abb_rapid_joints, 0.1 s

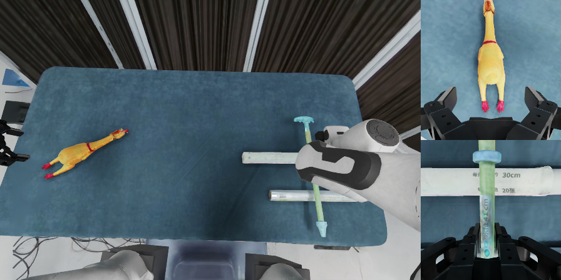R joints 5 0 -21 -159 4 160 -68, 371 -356 81, 1 2 -100, 6 -100 -2, 16. L joints 13 0 38 -134 -24 125 78, 348 577 202, 19 -29 -94, -83 -55 0, 85. Camera 144 -19 844, 38 4 -92, 8 -100 -1
T_ROB_R: MoveAbsJ [4.7,0.3,-20.6,-159.1,3.6,159.7,-67.6], vmax, fine, tool0;
T_ROB_R: g_MoveTo 16.2;
T_ROB_L: MoveAbsJ [12.6,0.1,38.2,-134.1,-23.6,125.4,77.5], vmax, fine, tool0;
T_ROB_L: g_MoveTo 84.8;

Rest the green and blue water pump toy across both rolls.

T_ROB_R: MoveAbsJ [4.9,5.2,-20.1,-157.3,6.4,162.2,-69.7], vmax, fine, tool0;
T_ROB_R: g_MoveTo 0.0;
T_ROB_L: g_MoveTo 85.0;
